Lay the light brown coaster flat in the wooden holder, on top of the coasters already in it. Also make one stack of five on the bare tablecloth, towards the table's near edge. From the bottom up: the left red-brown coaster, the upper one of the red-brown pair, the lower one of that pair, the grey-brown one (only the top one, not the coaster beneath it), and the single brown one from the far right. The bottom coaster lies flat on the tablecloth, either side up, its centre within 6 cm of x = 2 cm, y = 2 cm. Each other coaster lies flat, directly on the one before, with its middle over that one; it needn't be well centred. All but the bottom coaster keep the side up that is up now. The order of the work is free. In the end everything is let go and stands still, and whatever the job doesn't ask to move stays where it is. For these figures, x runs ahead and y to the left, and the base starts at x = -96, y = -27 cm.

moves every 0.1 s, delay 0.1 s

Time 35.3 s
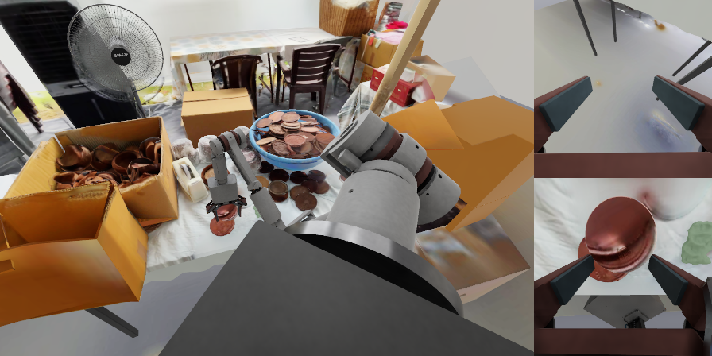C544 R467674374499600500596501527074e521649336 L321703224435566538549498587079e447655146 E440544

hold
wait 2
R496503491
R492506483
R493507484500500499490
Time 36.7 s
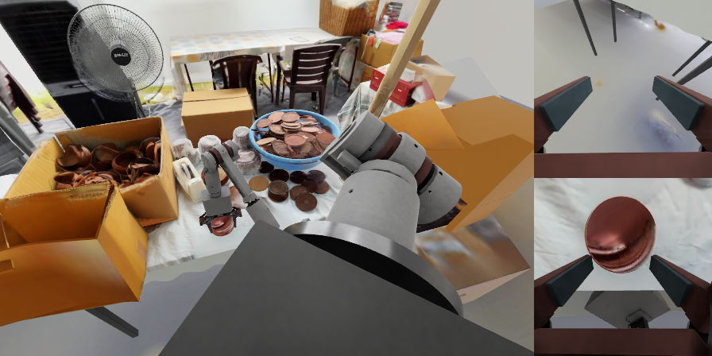C544 R463678367499600501596500527076e521650328 L321703224435566538549498587079e447655146 E440544

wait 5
R501500498
R502501496
R503496495
R503490495
R513485507500501500500
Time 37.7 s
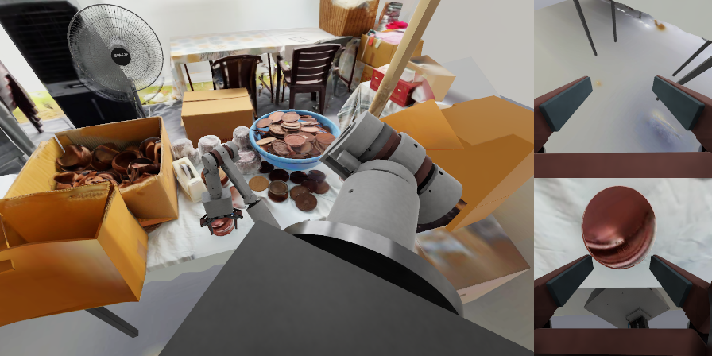C544 R465678365500600500596500527076e522650328 L321703224435566538549498587079e447655146 E440544

R523483517500502500500
R534484527501504500500
R543487534501505500500
R547492536500505500495
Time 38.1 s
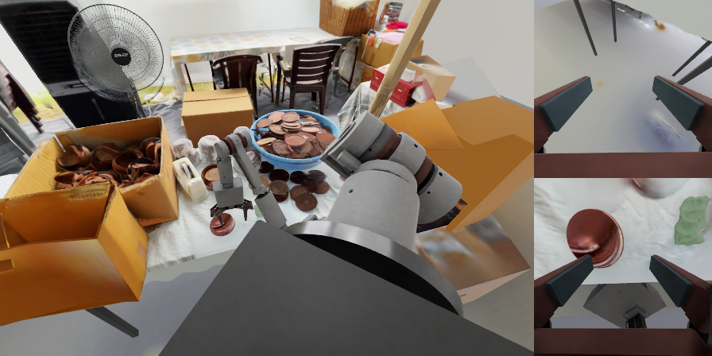C544 R475671372500600501597500523076e526650334 L321703224435566538549498587079e447655146 E440544

R549495537500505500495
R549499538501505500500
R548503537500505500500
R549507536500506500504
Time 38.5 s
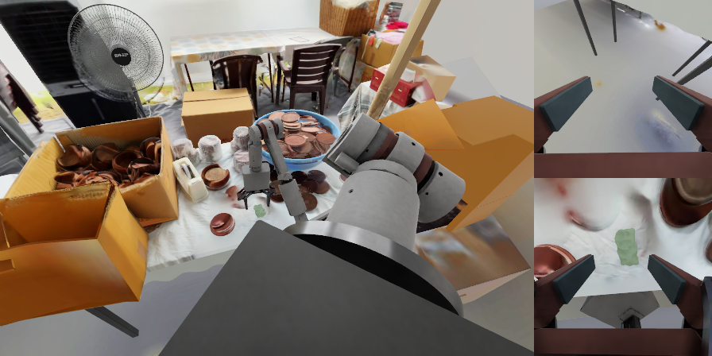C544 R496670387500600501599500517073e539650342 L321703224435566538549498587079e447655146 E440544

R549511535500506500500
R541513529500504500500e535496507
R534514524500503499500e531496504
R519510519
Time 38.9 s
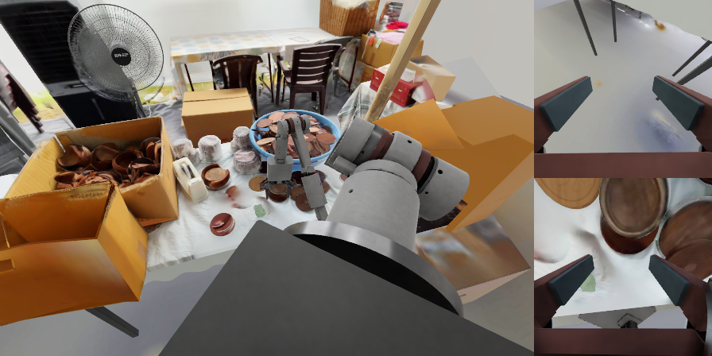C544 R514675401499600501599501510075e552649346 L321703224435566538549498587079e447655146 E440544

R504505514
R500502507
hold
hold
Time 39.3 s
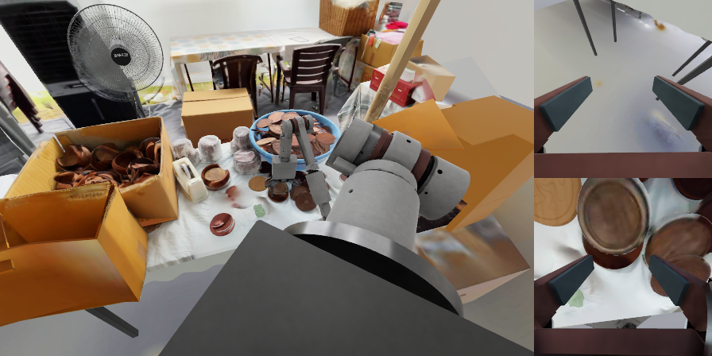C544 R518677406500600501600500508075e555648347 L321703224435566538549498587079e447655146 E440544

hold
R497500503500501501500
R495501506500503501500
R494502506500504500500
R494503506500504500500
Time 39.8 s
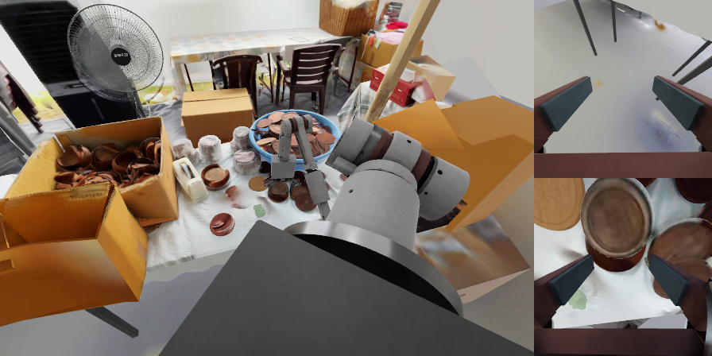C544 R516677408500600501600500505075e554648348 L321703224435566538549498587079e447655146 E440544

R496505504
R497506502
R499504500
R500503500
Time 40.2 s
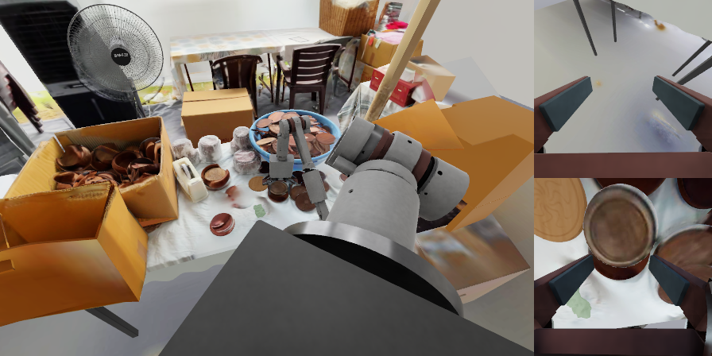C544 R515679410499600501600501504075e553648348 L321703224435566538549498587079e447655146 E440544

R500501503
R500500506
R500499508
R500499507
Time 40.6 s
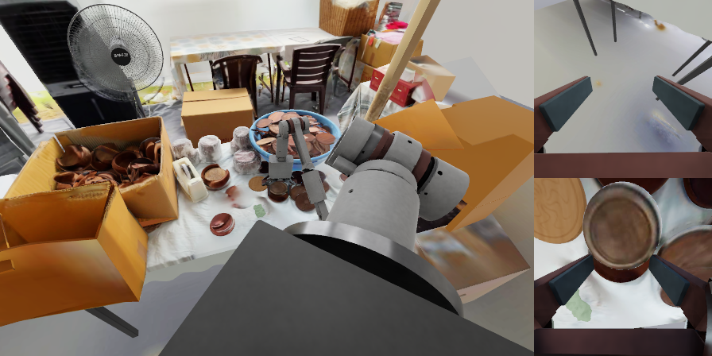C544 R515680410499600501600501503075e552648349 L321703224435566538549498587079e447655146 E440544

R499500505
R500500503
R500499502500501500484
R500499501500501500484
